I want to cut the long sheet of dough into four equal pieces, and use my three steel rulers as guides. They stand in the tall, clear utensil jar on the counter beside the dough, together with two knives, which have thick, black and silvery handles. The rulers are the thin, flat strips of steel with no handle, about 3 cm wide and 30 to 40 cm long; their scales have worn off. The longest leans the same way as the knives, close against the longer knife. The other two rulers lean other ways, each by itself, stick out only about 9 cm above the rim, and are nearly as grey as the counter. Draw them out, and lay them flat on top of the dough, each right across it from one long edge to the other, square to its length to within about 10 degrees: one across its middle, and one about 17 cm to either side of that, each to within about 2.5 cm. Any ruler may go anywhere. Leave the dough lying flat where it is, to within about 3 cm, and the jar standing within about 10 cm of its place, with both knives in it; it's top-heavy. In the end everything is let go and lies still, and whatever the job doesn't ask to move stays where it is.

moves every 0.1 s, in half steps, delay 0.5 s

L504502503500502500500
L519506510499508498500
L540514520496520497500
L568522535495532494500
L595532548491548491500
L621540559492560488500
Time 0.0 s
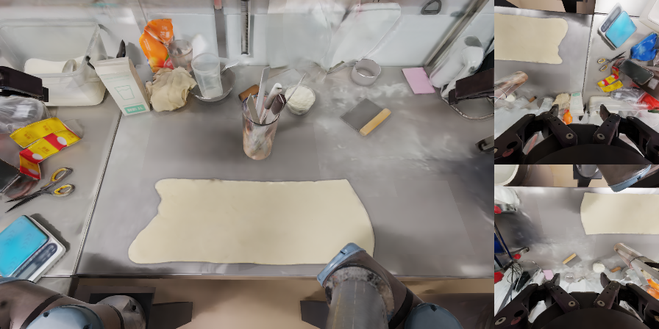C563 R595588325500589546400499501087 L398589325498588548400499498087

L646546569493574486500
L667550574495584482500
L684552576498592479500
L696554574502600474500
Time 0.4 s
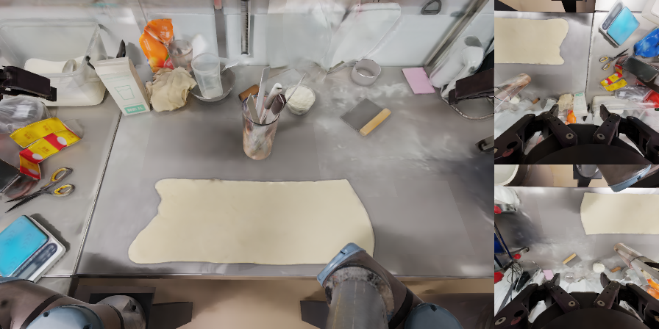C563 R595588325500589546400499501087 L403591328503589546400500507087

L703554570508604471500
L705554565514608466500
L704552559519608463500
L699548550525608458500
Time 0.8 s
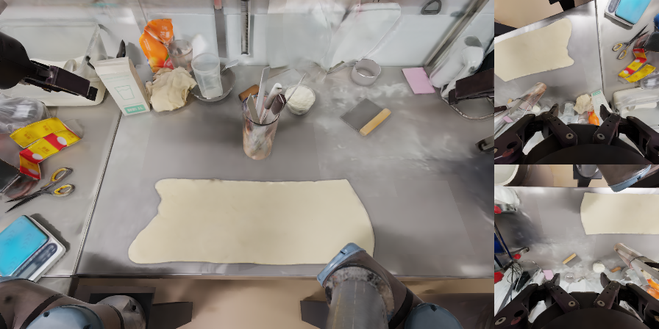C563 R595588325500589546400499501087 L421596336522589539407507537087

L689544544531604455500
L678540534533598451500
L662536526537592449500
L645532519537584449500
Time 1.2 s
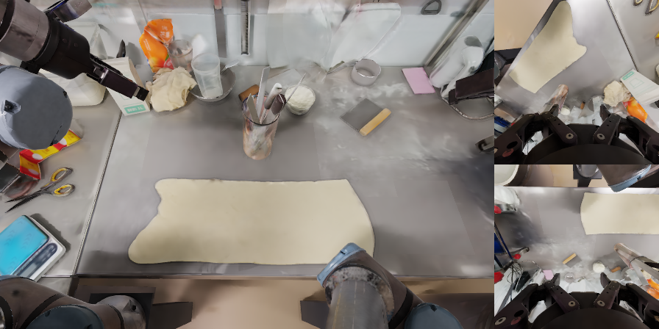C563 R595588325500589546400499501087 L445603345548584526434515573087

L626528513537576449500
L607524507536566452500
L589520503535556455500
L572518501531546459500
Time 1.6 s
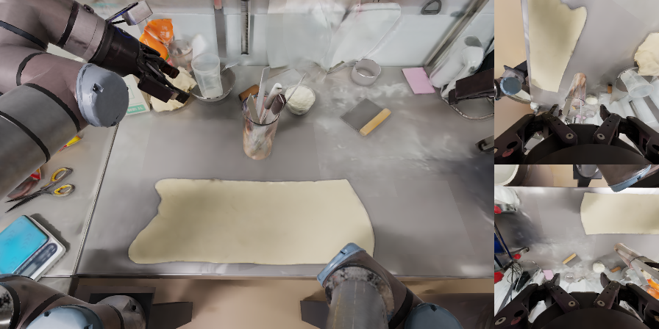C563 R595588325500589546400499501087 L468609350570570509474514596087

L555514498525536467500
L539510498518526475500
L524506499512516485500
L513502500506510490500
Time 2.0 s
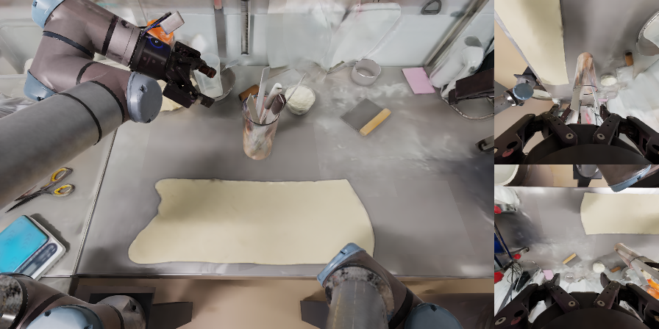C563 R595588325500589546400499501087 L483612352584554494506501600087

L507500501503504496500
L504500500
hold
hold
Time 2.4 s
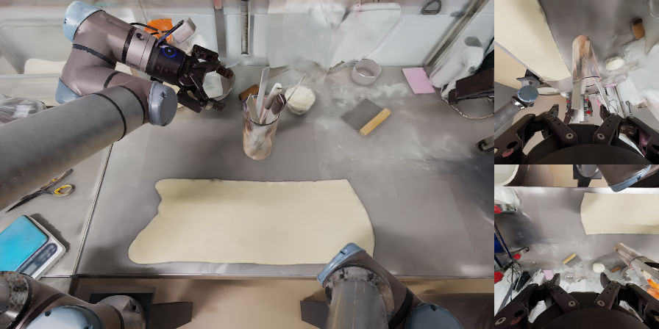C563 R595588325500589546400499501087 L489614351589544487520489597087

hold
hold
hold
hold
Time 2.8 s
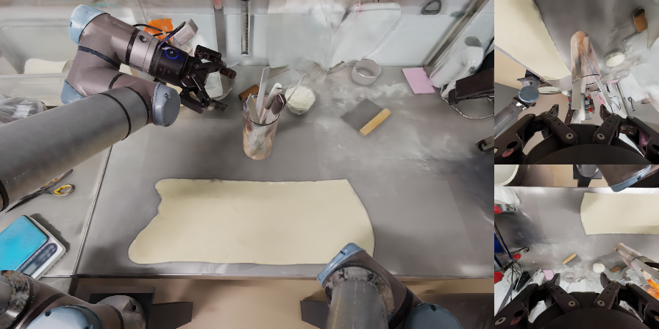C563 R595588325500589546400499501087 L490614351590542486521488597087

L505502497502500499487
L512504494501498497487
L521508489501496497470
L528512485500496496470
L532514483500496496463
L535514484501496497472
L536516486501496497478
L536516488501498497488
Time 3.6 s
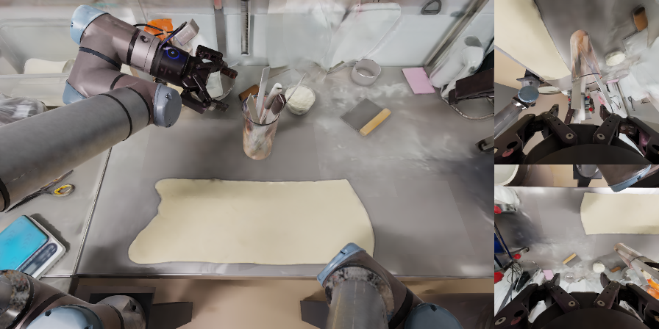C563 R595588325500589546400499501087 L491614351590542486521487597082

L536516491502498499492
L534516491
L530514493
L525514496
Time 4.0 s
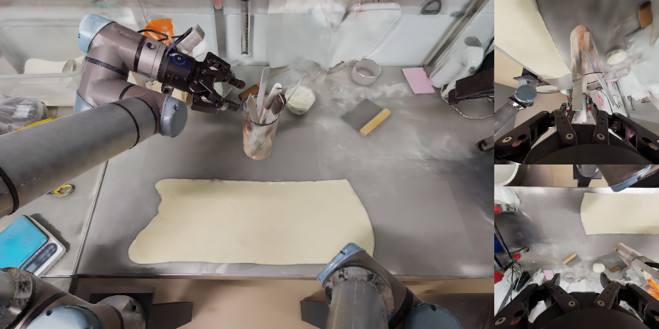C563 R595588325500589546400499501087 L495615349591540488519486597053

L516510496500500500460
L510508497500500500460
L506506499498500501460
L504504498
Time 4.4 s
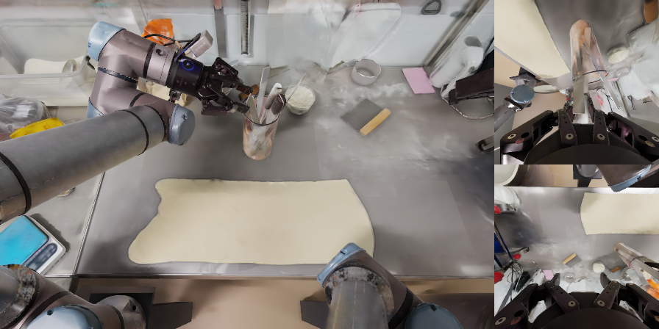C563 R595588325500589546400499501087 L499617348591540489518486597045

L502504499498500501462
L502502499500500500472
L499492498500500500472
L495480498500500500472
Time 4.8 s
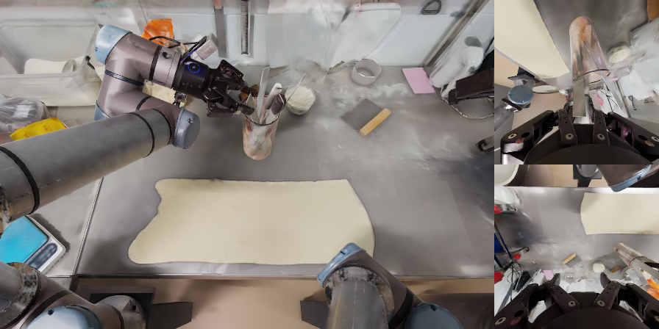C563 R595588325500589546400499501087 L502618348591540489518485597038

L492468497
L488456495
L487450496
L487448496
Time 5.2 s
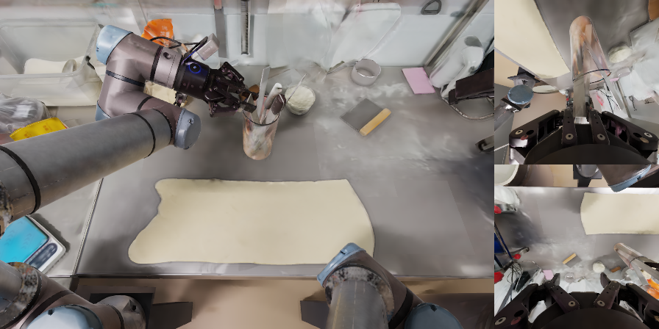C563 R595588325500589546400499501087 L502618348591540489518486597028

L487446496
L487454498
L487454496
L487454496
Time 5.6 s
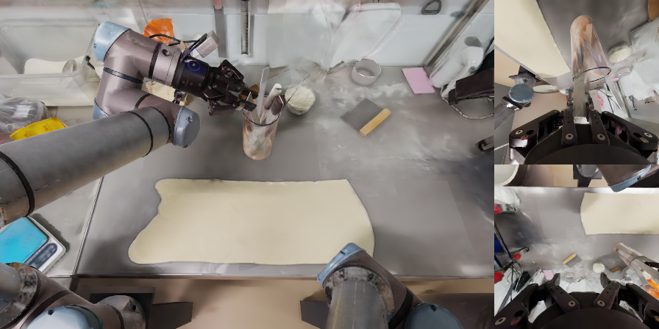C563 R595588325500589546400499501087 L501615347591540489518486597028

L487450496
L487448496
L487446496
L487446496
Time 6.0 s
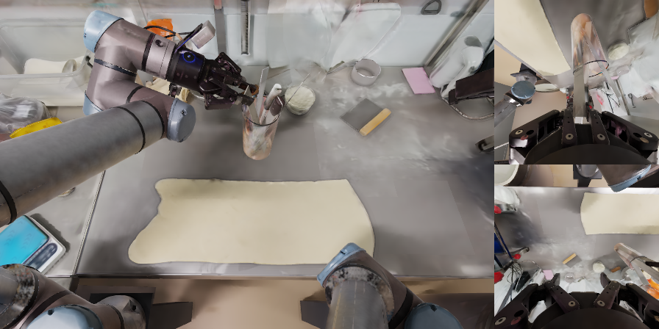C563 R595588325500589546400499501087 L500610347591540489518486597028

L486446494
L487452496
L487452496
L487450496
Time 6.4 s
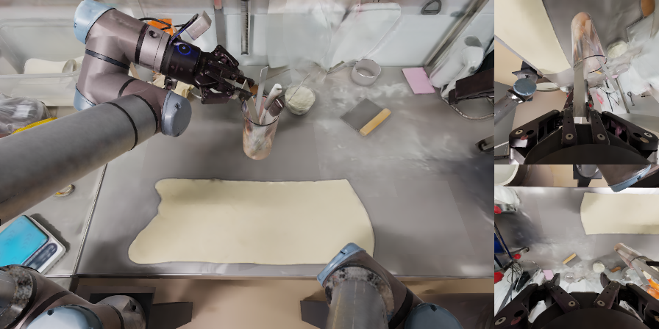C563 R595588325500589546400499501087 L499605346591540489518486597028

L487448496
L486446494
L486446494
L486446494
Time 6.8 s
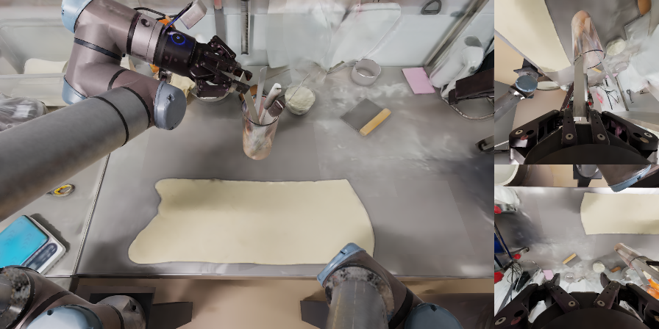C563 R595588325500589546400499501087 L497599346591540489518486597028

L484446495
L487452496
L487452496
L487450496
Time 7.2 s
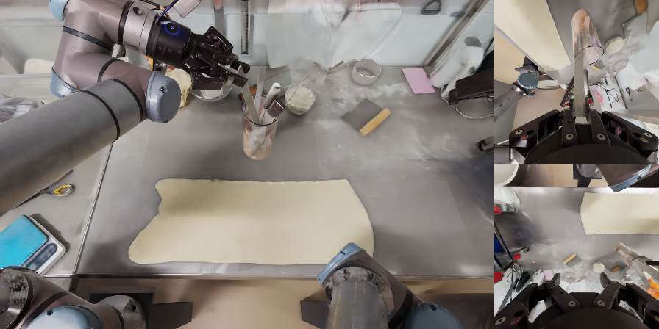C563 R595588325500589546400499501087 L496594345591540489518486597028

L487448496
L486446494
L486446494
L486446494
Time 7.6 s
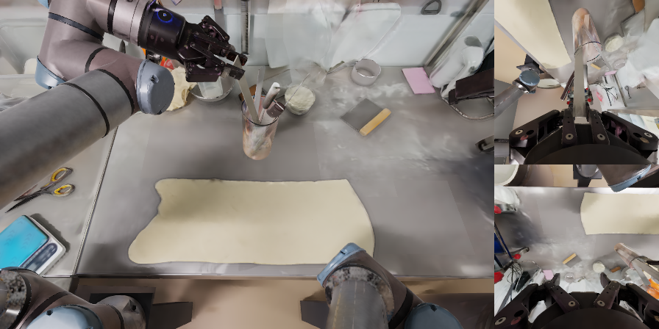C563 R595588325500589546400499501087 L495588345591540489518486597028

L486446494
L487452496
L487452496
L487450496
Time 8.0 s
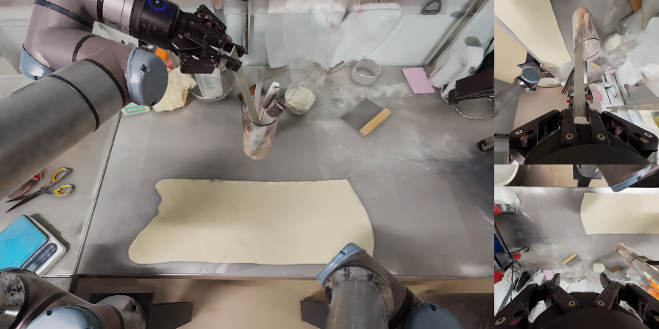C563 R595588325500589546400499501087 L493583344591540489518486597028

L486448494
L486448494
L486446494
L486450494
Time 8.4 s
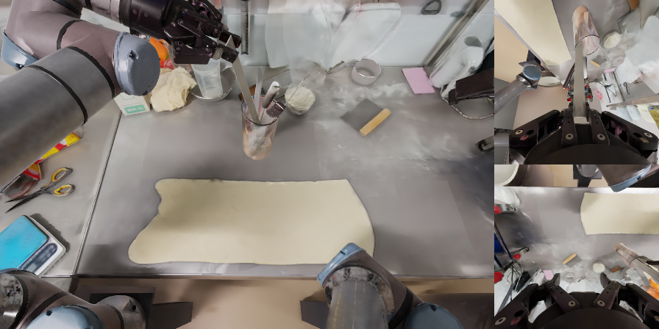C563 R595588325500589546400499501087 L492577344591540489518486597028

L487450496
L487452496
L487454496496490500490
L487458496490482503490
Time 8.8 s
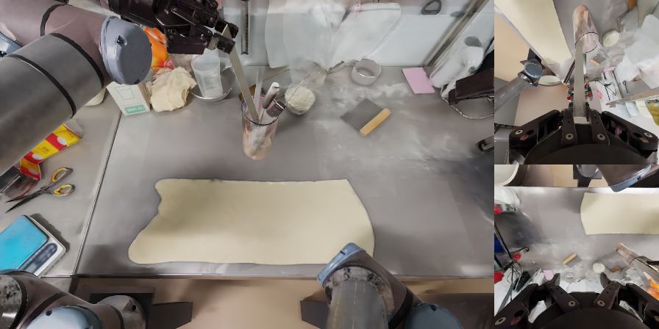C563 R595588325500589546400499501087 L491572343591540489518486597028

L489464497482468505490
L490468498479458507490
L493472499474454507490
L493476499474452507490
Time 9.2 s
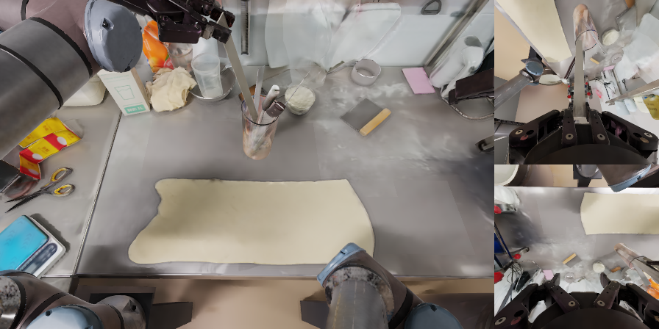C563 R595588325500589546400499501087 L489567343591540489518487597028

L495480498479464504490
L496486500488474502490
L497490499494486501490
L497494499498492501490
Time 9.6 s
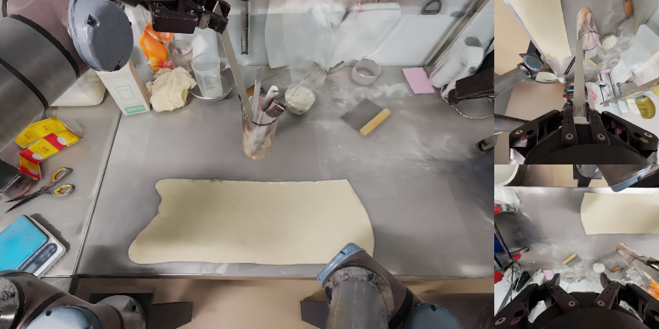C563 R595588325500589546400499501087 L488563343591542498505495600028

L499494498
L499496498
L499496498
hold
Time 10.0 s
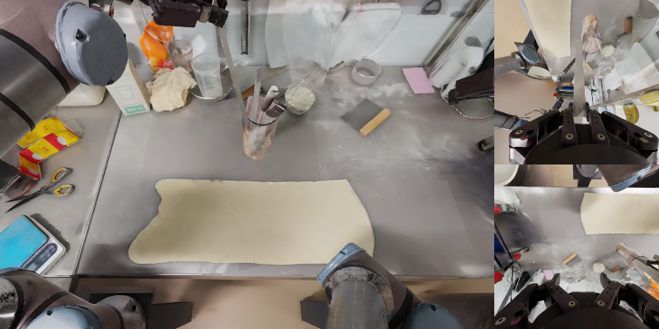C563 R595588325500589546400499501087 L488561343589544508490503599028

hold
hold
hold
L500514504494500501490
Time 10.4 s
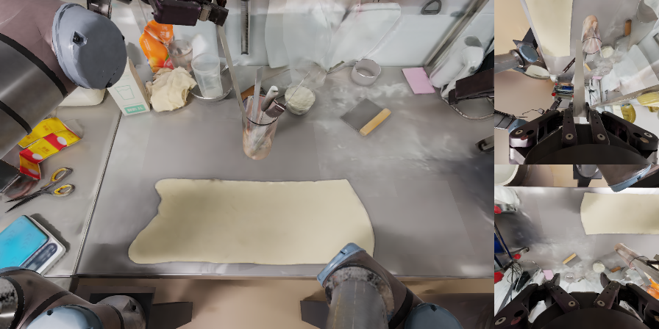C563 R595588325500589546400499501087 L488560343589545509488503599028

L503548519480494508490
L509604538457484518490
L509670556432472531490
L507736566410458544490
L504702552425464539490
L496748545411456551490
L482786530402448562490
